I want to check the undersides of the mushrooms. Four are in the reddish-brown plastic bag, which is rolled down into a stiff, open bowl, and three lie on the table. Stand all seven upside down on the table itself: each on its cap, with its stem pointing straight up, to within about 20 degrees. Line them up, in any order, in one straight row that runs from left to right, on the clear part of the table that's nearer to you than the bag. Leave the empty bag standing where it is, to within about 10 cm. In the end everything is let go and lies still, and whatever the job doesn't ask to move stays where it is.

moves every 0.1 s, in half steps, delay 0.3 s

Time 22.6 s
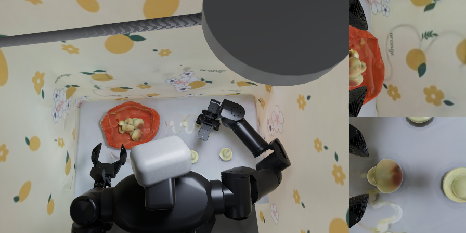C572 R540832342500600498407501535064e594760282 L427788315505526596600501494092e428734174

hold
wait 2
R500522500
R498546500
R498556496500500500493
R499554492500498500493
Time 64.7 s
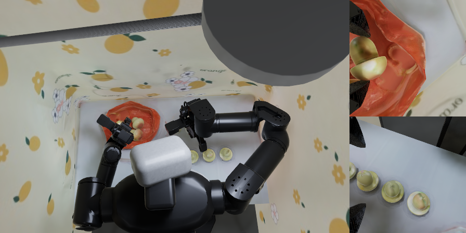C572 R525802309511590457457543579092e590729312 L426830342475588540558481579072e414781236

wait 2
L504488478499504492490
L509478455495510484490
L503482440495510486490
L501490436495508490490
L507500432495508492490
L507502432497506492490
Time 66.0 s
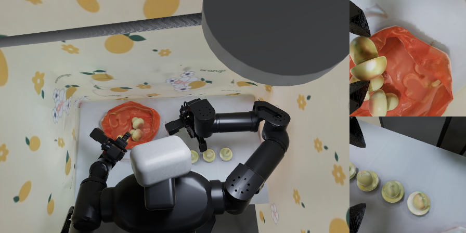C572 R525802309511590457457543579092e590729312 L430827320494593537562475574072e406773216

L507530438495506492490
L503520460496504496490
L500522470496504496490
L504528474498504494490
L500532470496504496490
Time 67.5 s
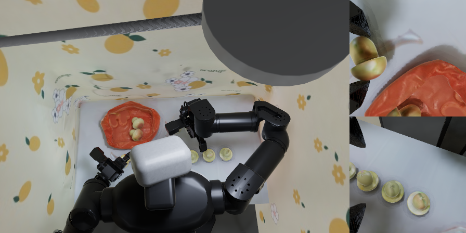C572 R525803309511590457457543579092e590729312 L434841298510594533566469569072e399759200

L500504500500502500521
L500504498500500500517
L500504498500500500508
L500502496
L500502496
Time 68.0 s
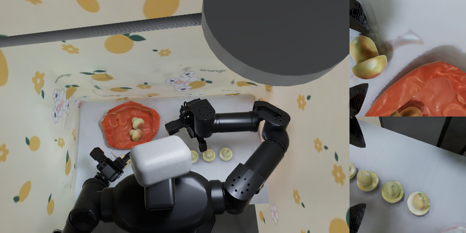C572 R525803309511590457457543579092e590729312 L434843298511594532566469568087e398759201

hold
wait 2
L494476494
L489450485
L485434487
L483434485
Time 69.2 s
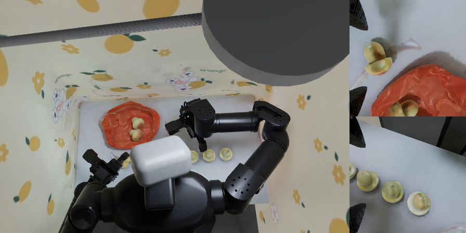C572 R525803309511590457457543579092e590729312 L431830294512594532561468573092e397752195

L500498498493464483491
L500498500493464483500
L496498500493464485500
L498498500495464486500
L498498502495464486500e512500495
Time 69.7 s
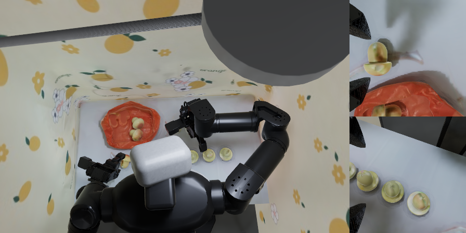C572 R525803309511590457457543579092e590729312 L431830293515594531530466589066e408754190

L500498500493464483500e500498500
L504498498493468485500
L502498496491466485500
L502498500493464483500e510506503
L500498502493464485500e496504504
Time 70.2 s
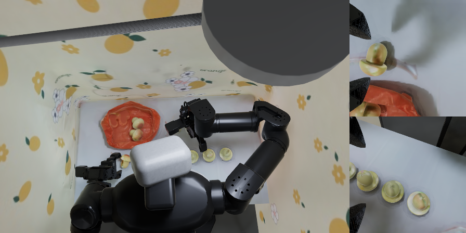C572 R525803309511590457457543579092e590729312 L429830293517594530494470595066e415755189

L502500498493468485500
L506498502493466483500
L500498500491464485500e511514511
L500496504493466485500e495514514
L504498504493468485500
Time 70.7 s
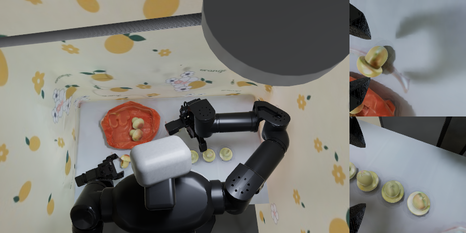C572 R525803309511590457457543579092e590729312 L429831292520594529460481590066e420758189

L502498504491466485500
L504498504491464485500e507520519
L502498506493464487500e493518519
L504496506493468487500
L504496506491468485500
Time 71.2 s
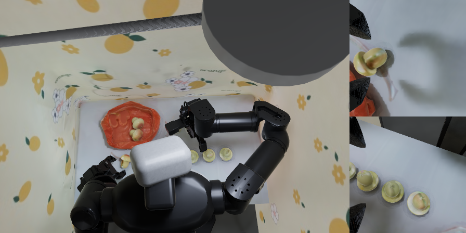C572 R525803309511590457457543579092e590729312 L428831291523593527431496573066e425762192

L504498506491466485500e498524528
L504500506491464485500e486522529
L504498506491468487500
L503496508497482492500
L504498506
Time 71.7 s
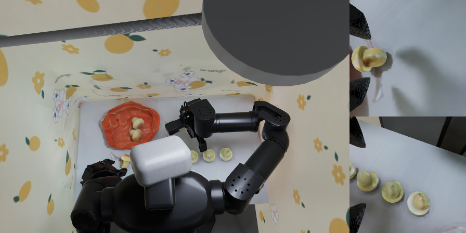C572 R525803309511590457457543579092e590729312 L428832291526593526412511546066e425767198

hold
Le492500501
Le490500501
L498496502
hold
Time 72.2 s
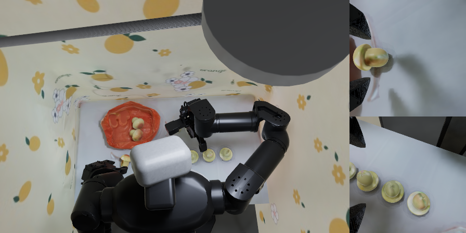C572 R525803309511590457457543579092e590729312 L429832291527592527408517536066e425770201

hold
hold
hold
hold
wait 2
L508522505
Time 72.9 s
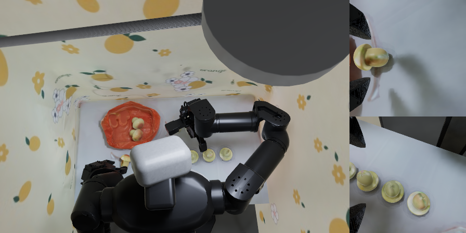C572 R525803309511590457457543579092e590729312 L429832291527592527408517536066e424770202

L517544511
L519552509500500498491
L517546509500500498491e506506506
L506530504498498500493e485502507
L500516502498500502465
L504512502500500500467
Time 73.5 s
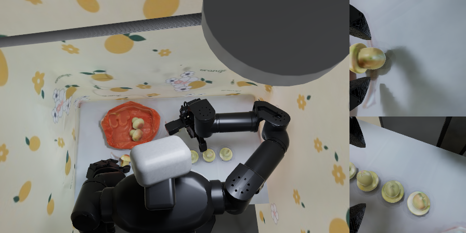C572 R525803309511590457457543579092e590729312 L432839294528592528408517536062e429771202

L504508500500500500476
L500506498498500500485e482498501
L501496492498500500485e474496498
L501486490498500500485
L501470486
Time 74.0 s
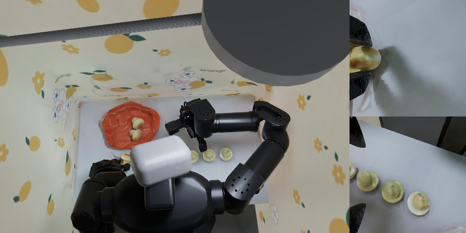C572 R525803309511590457457543579092e590729312 L432842295527592528408516536041e427771203

L501458484
L503472488
L502492496
hold
hold
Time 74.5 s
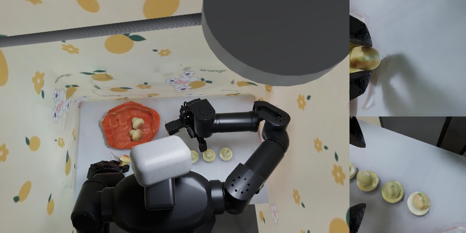C572 R525803309511590457457543579092e590729312 L432836292527592527408517535041e422769202

hold
L502500498508514503490
L502498498518528505490
L500500494520530505490
L498500494520530505490
L500500494519530507490e459452463
L501502492517528509490e446450470
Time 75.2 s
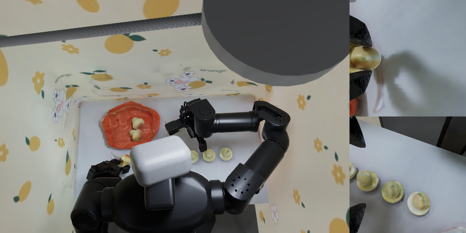C572 R525803309511590457457543579092e590729312 L434835293530590532414511549041e422765196

L504500494519530509490
L508500495521530510490
L509502493519530509490
L510502495519530509490e456464493
L512500499521528512490e456468495
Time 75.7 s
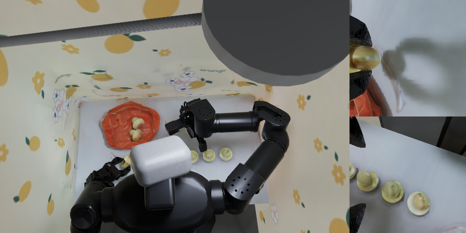C572 R525803309511590457457543579092e590729312 L436834294534585541431493572041e414754188

L514500497521528512490
L518500495521528512490
L518502495521528512490
L522500498523528512490
L522500500523526512490
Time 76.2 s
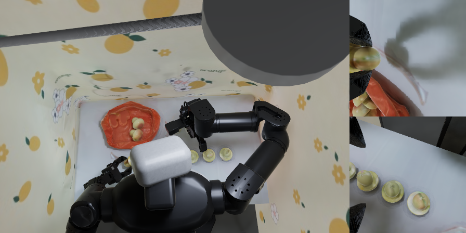C572 R525803309511590457457543579092e590729312 L440832295538579549453471584041e405746186

L524500498523526512490
L524500500523526514490
L524500498523526516490
L526498500525524514490
L528498502525524514490
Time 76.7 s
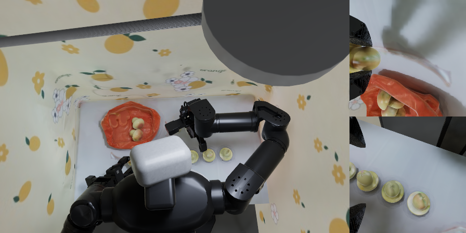C572 R525803309511590457457543579092e590729312 L445831296542571556479447582041e398742187

L528500502523524516490
L528496504525522516490
L528496504527522514490
L530498502525522516490
L528500504525520518490e508512503
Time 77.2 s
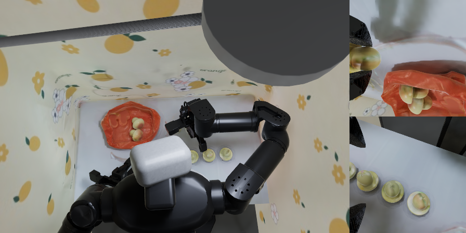C572 R525803309511590457457543579092e590729312 L451830297545564563506428569041e394742190

L530498504527520516490
L528498504527518516490
L528498504527518518490
L528498504527516518490
L528500506527516518490
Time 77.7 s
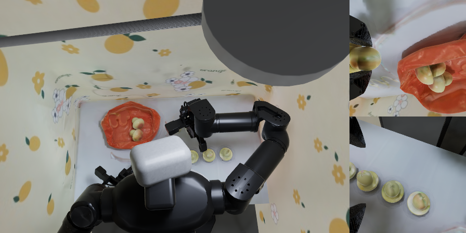C572 R525803309511590457457543579092e590729312 L458829298548555569531417546041e394744191

L528500504527516518490
L526498506527514518490
L526500504527514518490
L526500504529514518490
L524502504529514520490
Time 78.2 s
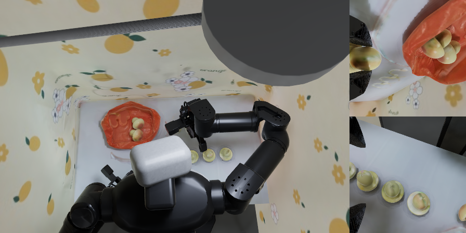C572 R525803309511590457457543579092e590729312 L465829300550546574552416517041e397748192

L524504504527512520490
L524502506527510520490
L522504504529510520490
L522504504529510520490
L520506504528510522490
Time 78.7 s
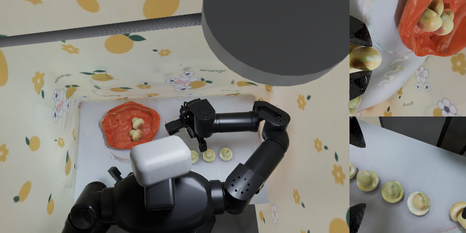C572 R525803309511590457457543579092e590729312 L470829301552536578568427488041e402752192

L518504503528508522490
L516508503528508522490
L516508501526508522490
L512508503528506522490e535524509
L510508503528504522490e533526513
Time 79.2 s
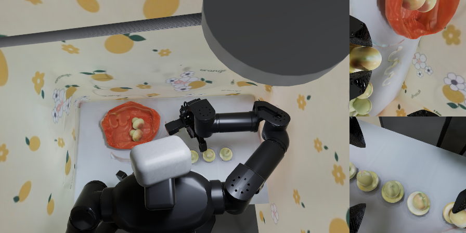C572 R525803309511590457457543579092e590729312 L475829302553525581579450464041e408758193

L506512504528504524490
L506512504528504524490
L504514504528502524490
L500514504528500524490
L498512504515500513524e496518526
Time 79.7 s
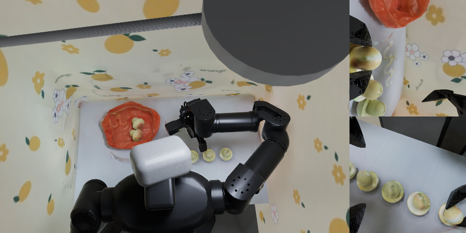C572 R525803309511590457457543579092e590729312 L478830302554514583584480449041e415764197

L496508504502500502524e481508517
L502500500500502500519
L502500500500500500508
hold
hold
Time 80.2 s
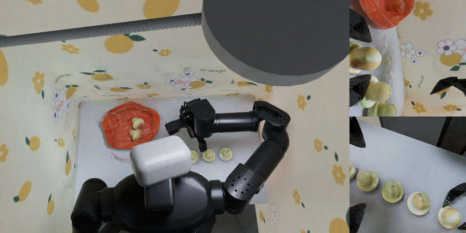C572 R525803309511590457457543579092e590729312 L478832302553508585585498447058e417768202

hold
L498474494
L493448487
L489446489492496501500
L486454497484490503500
L481460515476484502526
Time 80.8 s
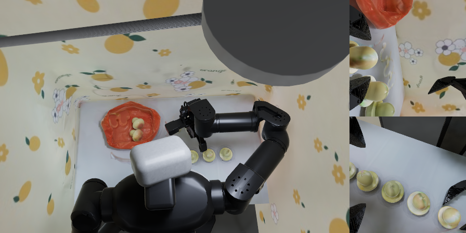C572 R525803309511590457457543579092e590729312 L478829302553508585585498447063e416766200

L474474530470482504526
L466478548472480504520
L462484555474480504508
L459488561476480502500
L459490563478480502500
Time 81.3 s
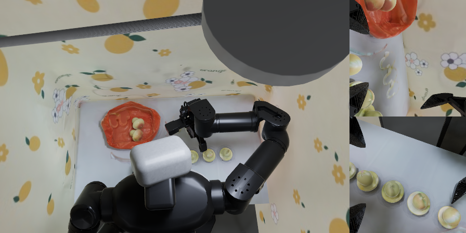C572 R525803309511590457457543579092e590729312 L473822305542528586591491458084e413755189

L459494565480480504500e508536529
L461496565482482503500e505546540
L465498566484484503500
L461502567482480505500
L461504567482478505500
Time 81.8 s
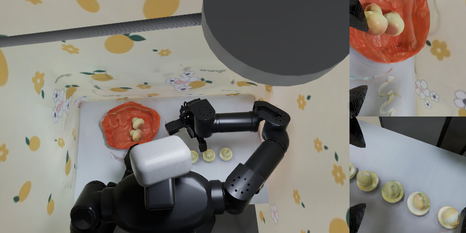C572 R525803309511590457457543579092e590729312 L463823319525550583597487478089e417759192

L463502567484478505500e528562582
L479500545490486501500e497538562
L481504539490488503500
L478518530484486505500
L481508537488484503500e525530562
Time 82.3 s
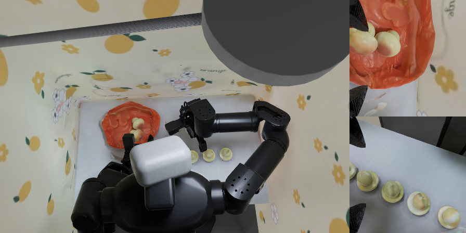C572 R525803309511590457457543579092e590729312 L455825334510565575599488497089e425773206

L486504525492488501500e499518544
L489508519492490503500
L487512515490490505500
L495510516492490501500
L495508514492490501500e500510532
